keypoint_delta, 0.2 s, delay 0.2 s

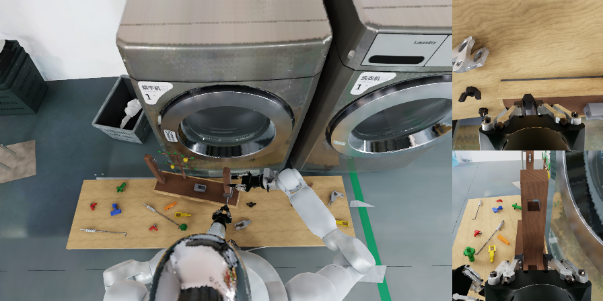R -15 1162 454, -86 48 17, 19 -1 98, 30. L -28 1317 378, 16 69 71, -98 2 21, 17. Camera 1491, -2 88 47, 100 2 0

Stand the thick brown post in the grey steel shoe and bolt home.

R501506498508501530497502471 L502500506517501495483502502
